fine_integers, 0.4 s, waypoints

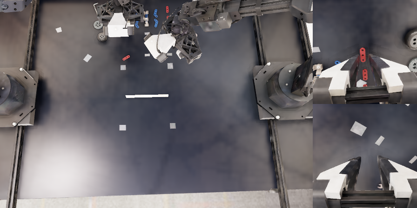R 148 -108 51, 3 2 -100, 85 53 4, 26. L 260 78 20, 0 -1 -100, -1 100 -1, 15. Camera -232 -22 785, 25 -1 -97, -3 -100 0
14783,-10796,5108,15184,27316,504,2645,25973,7822,2039,-200,31406,-107,1498

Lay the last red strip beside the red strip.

14923,-5798,5108,15204,27309,621,2740,27056,10793,5039,-162,31416,-106,1578
